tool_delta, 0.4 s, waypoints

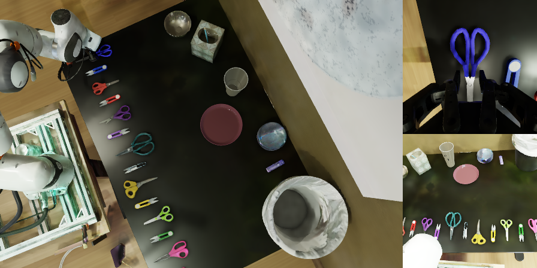R -502 1397 555, 0 100 0, 37 0 -93, 36. Camera 1414, -1 99 13, 100 1 0

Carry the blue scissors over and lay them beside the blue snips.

R500499484499499500499
